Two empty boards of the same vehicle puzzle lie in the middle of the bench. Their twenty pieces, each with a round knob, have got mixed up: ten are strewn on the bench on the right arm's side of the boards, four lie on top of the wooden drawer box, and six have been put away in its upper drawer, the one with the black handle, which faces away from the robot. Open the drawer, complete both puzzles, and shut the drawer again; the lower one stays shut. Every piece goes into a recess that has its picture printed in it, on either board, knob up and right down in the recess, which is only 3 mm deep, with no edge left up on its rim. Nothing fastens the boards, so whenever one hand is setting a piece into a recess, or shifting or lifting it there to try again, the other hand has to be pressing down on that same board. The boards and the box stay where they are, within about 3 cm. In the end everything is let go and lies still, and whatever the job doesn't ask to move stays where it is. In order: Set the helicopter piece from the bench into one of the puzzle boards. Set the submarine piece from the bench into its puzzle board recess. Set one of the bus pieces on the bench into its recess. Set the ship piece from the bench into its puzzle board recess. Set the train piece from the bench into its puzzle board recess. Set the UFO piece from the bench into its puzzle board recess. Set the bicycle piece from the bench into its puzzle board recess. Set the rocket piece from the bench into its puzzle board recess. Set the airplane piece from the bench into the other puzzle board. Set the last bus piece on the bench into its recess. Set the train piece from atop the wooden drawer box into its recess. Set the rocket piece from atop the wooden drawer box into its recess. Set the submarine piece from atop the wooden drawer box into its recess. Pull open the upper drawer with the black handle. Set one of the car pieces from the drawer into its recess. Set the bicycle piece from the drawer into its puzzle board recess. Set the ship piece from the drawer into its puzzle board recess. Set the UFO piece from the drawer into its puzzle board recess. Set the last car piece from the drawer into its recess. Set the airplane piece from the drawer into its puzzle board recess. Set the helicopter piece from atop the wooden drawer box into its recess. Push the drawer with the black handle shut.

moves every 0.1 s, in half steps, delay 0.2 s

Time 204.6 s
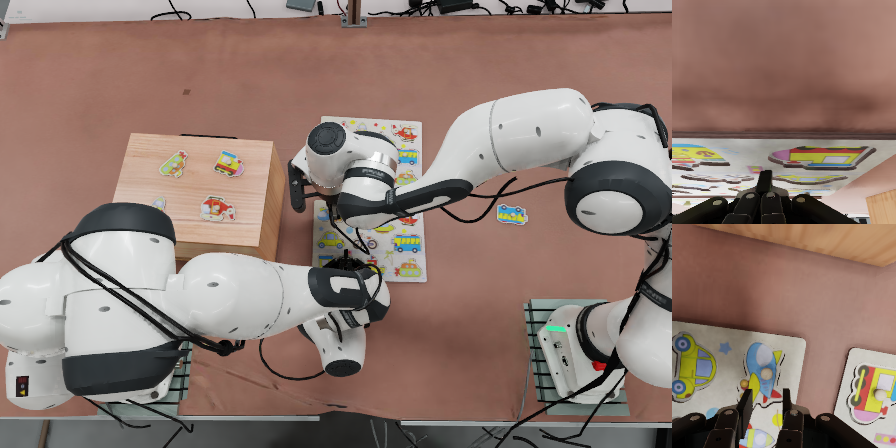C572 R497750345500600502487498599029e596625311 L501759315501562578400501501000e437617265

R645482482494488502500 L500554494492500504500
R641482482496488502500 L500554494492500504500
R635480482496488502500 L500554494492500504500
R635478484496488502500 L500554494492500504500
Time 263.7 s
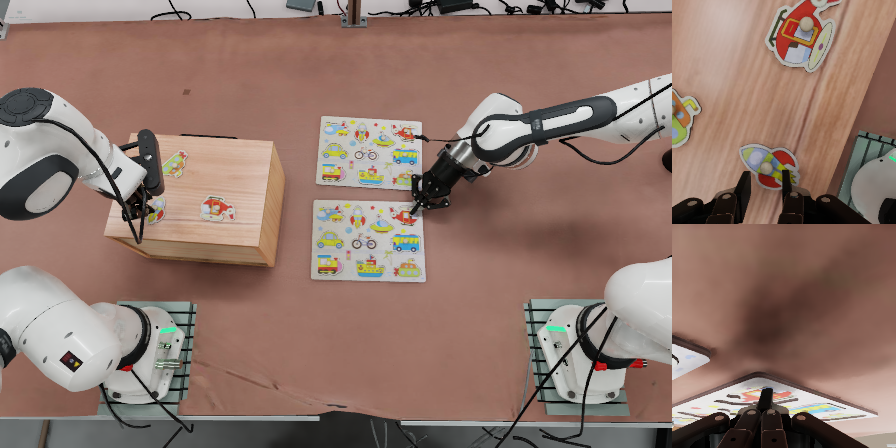C572 R546759342447565446571499429000e666644336 L395702326500600500527500404030e338613222

R484540510 L508518506
R484540510 L504520504
R484540510 L502522504
R484540510 L500518504
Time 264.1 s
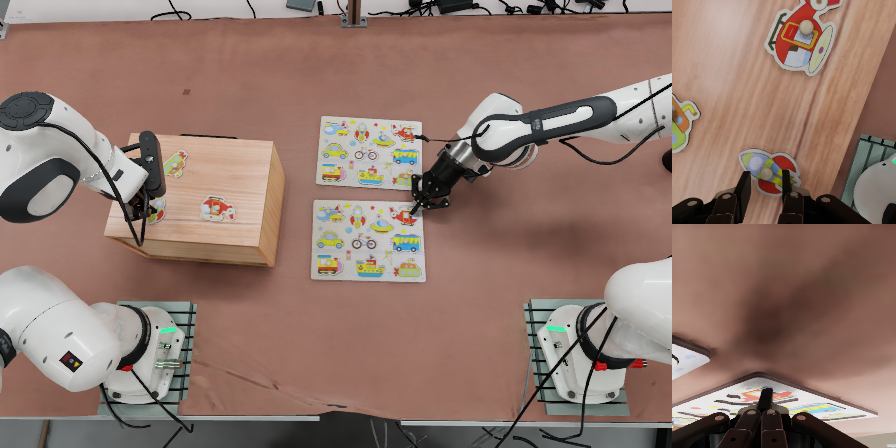C572 R546759342447565446571499429000e666644336 L396704326501600501526501404030e338614222

R484540510 L498518504
R484540510 L498518506
R484540510 L498518506
R484540510 L498520506496496504500
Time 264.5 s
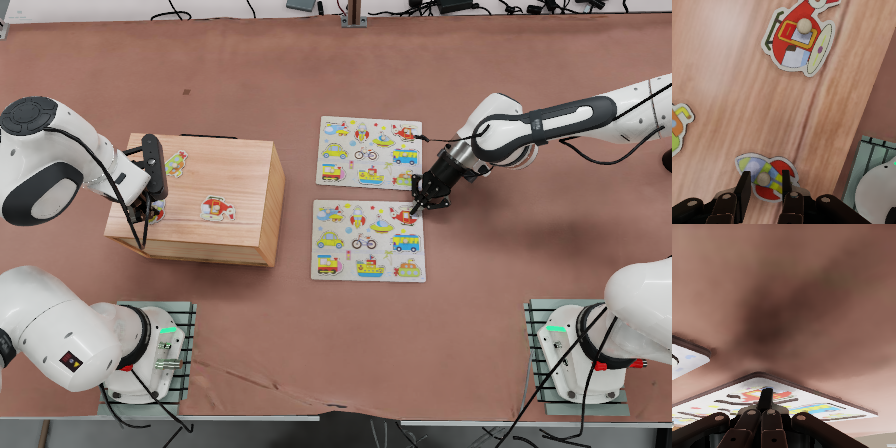C572 R546759342447565446571499429000e666644336 L396706326502600501526501403030e338614222

R484540510 L496518506496496504500e505482526
R484540510 L496516508496496504500e503482526
R484540510 L496514508496496504500
R484540510 L498512508498496504500
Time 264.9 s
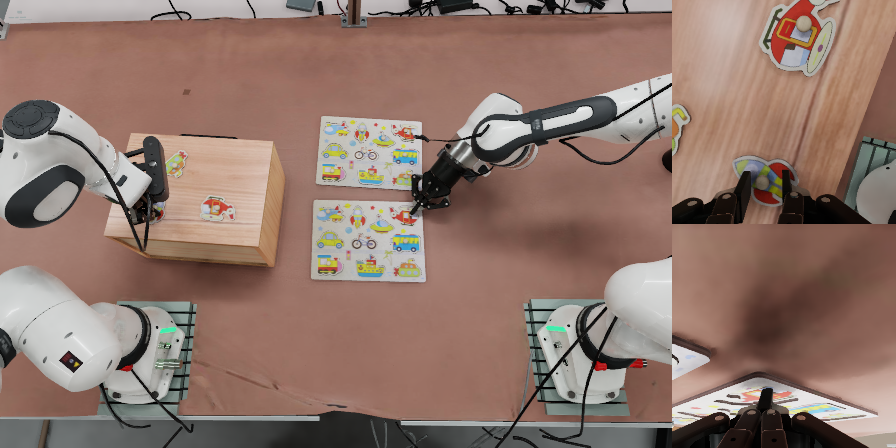C572 R546759342447565446571499429000e666644336 L396707326502600501525501403030e337614222

R484540510 L498510506498494506500
R484540510 L498510506498494506500
R484540510 L498508506498494506500
R484540510 L498508506498494506500
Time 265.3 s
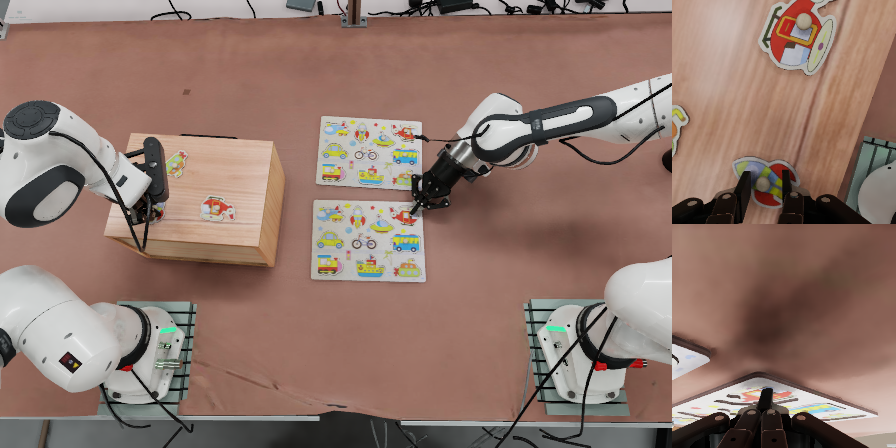C572 R546759342447565446571499429000e666644336 L396708326502600501525501403030e336614223

R484540510 L498508506498494506500
R484540510 L498508506498494506500
R484540510 L498506506498494506500
R484540510 L498506506496494506500
R484540510 L498506506496496504500
R484540510 L498504508498496504500
R484540510 L496502508
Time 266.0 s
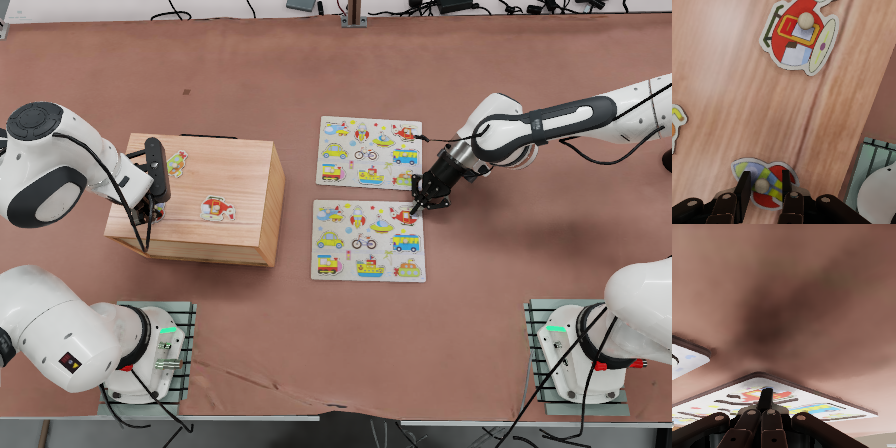C572 R546759342447565446571499429000e666644336 L396708326502600501526501403030e337614223

R484540510 L496502508
R484540510 L496502506
R484540510 L496502506
R484540510 L496502506
R484540510 L496502506
R484540510 L496502506
R484540510 L496502506
R484540510 L496502506
R484540510 L496502506
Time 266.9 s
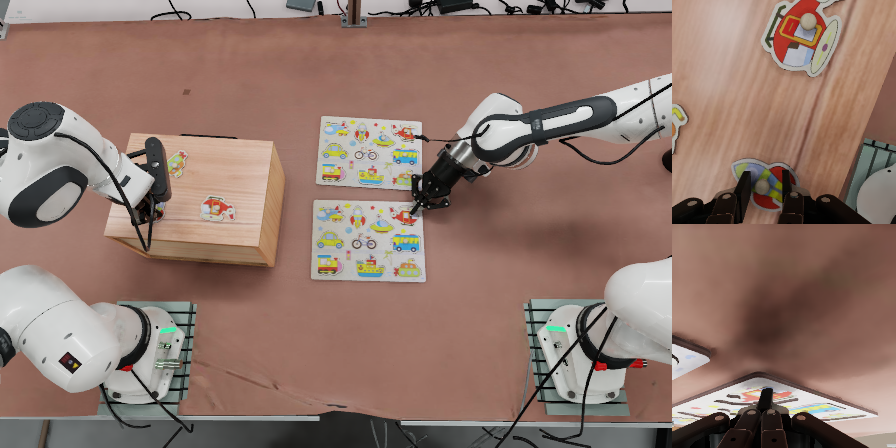C572 R546759342447565446571499429000e666644336 L396709326502600501527501404030e337613224

R484540510 L498502504498500504471
R484540510 L498502500498500502471
R484540510 L500502498498500500472
R484540510 L500504496498500500489
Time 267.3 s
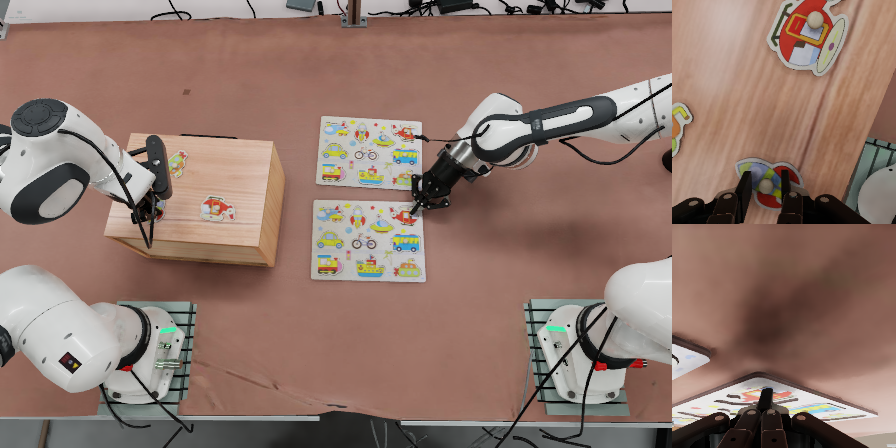C572 R546759342447565446571499429000e666644336 L396708327500600501528501404012e338612225

R484540510 L500504494498500500489
R484540510 L500504494498500500489
R484540510 L500504494
R484540510 L500504494
R484540510 L500504494
R484540510 L500504494
R484540510 L500504494
R484540510 L500504494
R484540510 L500504494
R484540510 L500504494
R484540510 L500504494
R484540510 L500504494
R484540510 L500504494
R484540510 L500504494
R484540510 L500488494
R484540510 L500470494
R484540510 L512444496
R484540510 L524418497498498498490
R484542510 L564414498498496496490
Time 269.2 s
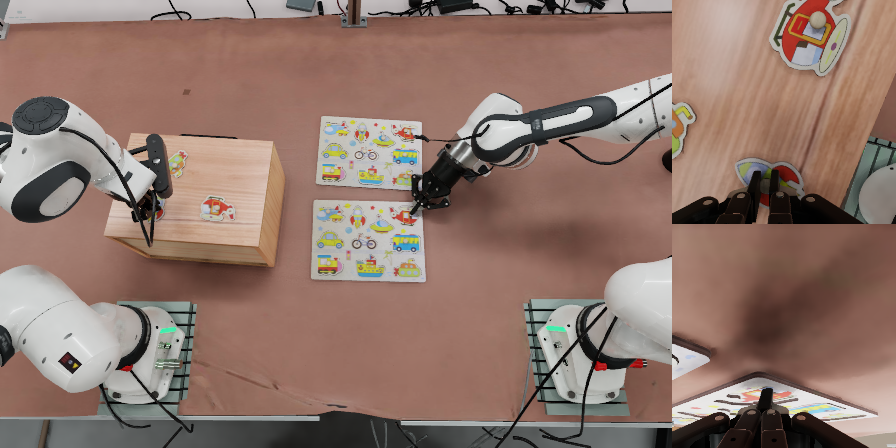C572 R546759342447565446571499429000e666644336 L395707328499600501528501404012e338611226

R484542510 L596420499498494496490
R484542510 L620448499496494496490
R484542510 L630474502494494500490
R484542510 L636492508492494500490
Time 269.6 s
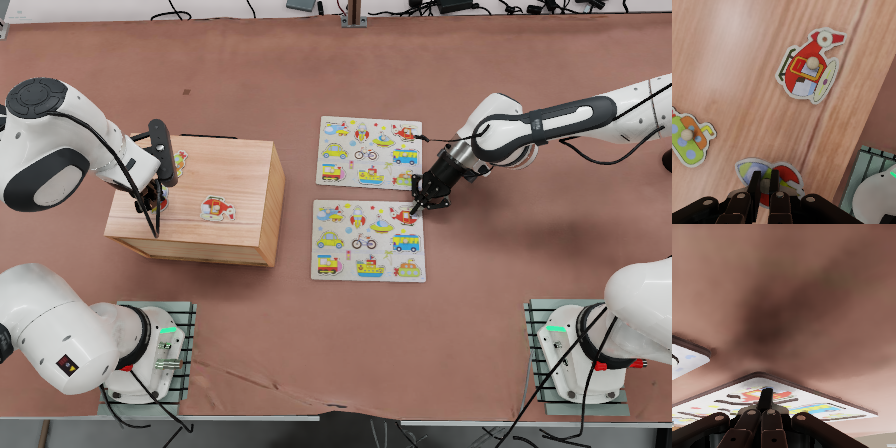C572 R546759342447565446571499429000e666644336 L406696329500600503530503405012e340608230

R484542510 L638500514494494500490
R484542510 L640500516494492500490
R484542510 L638498518494492498490
R484542510 L638494518494492498490
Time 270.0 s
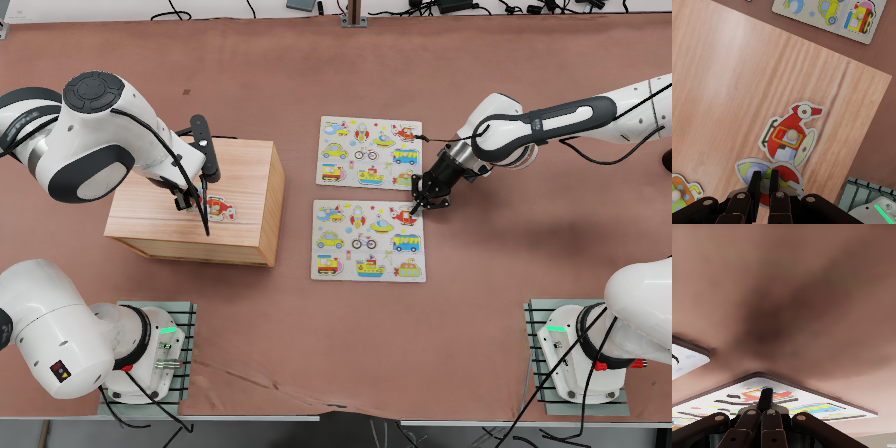C572 R546759342447565446571499429000e666644336 L426697330499600503532503405012e348600242

R484542510 L638492518496492496490
R484542510 L638490518496492496490
R484540510 L638488518496490496490
R484540510 L638488518496490496490
